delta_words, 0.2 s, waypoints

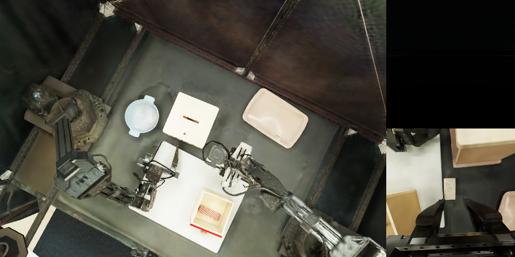R 113 917 -25, -31 94 15, 44 0 90, 48. L -89 951 33, 36 20 91, -93 0 36, 59. Camera 982, 0 100 10, 100 0 0

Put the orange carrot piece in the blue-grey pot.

R right 0 open 1 L right 1 up 1 away 1 tipaway 0 open 1
